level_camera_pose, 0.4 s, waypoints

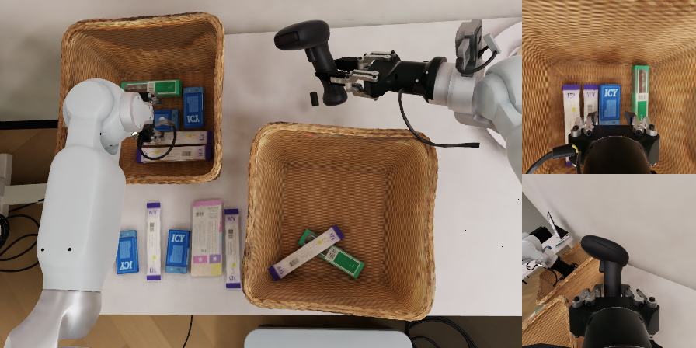R 35 725 288, -87 40 29, 48 52 71, 35. L -300 873 253, 0 97 24, -2 -24 97, 54. Camera 905, -10 98 15, 99 10 0
R509681322413540529548552571035 L425718313500597524498476597054

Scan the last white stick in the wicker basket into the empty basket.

R509681322413540529548552571000 L425704313500597525499475597049
